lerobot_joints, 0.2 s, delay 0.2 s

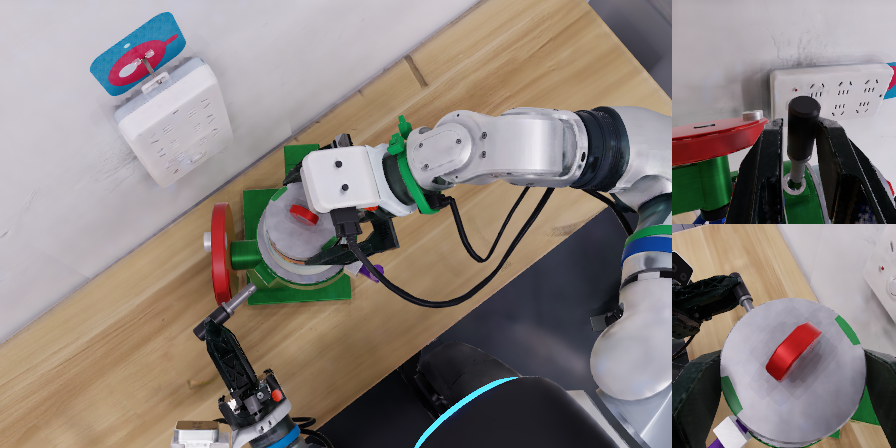R joints -62 -57 29 -24 67 61 18, 281 -21 268, 29 75 -60, 93 -37 -1, 71. L joints 10 11 -21 -6 -95 -13 -32, 262 110 179, 96 -11 24, -24 1 97, 15. Camera 127 59 1050, 17 -12 -98, -60 -80 0
{"right_j1.pos": -62.2, "right_j2.pos": -56.5, "right_j3.pos": 28.6, "right_j4.pos": -23.5, "right_j5.pos": 66.8, "right_j6.pos": 61.1, "right_j7.pos": 18.0, "right_grip.pos": 89, "left_j1.pos": 10.3, "left_j2.pos": 11.2, "left_j3.pos": -21.1, "left_j4.pos": -5.8, "left_j5.pos": -94.6, "left_j6.pos": -12.9, "left_j7.pos": -31.9, "left_grip.pos": 19}

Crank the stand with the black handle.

{"right_j1.pos": -62.2, "right_j2.pos": -56.5, "right_j3.pos": 28.6, "right_j4.pos": -23.5, "right_j5.pos": 66.9, "right_j6.pos": 61.1, "right_j7.pos": 18.0, "right_grip.pos": 73, "left_j1.pos": 9.3, "left_j2.pos": 22.5, "left_j3.pos": -16.6, "left_j4.pos": -6.9, "left_j5.pos": -103.2, "left_j6.pos": -3.7, "left_j7.pos": -29.0, "left_grip.pos": 0}
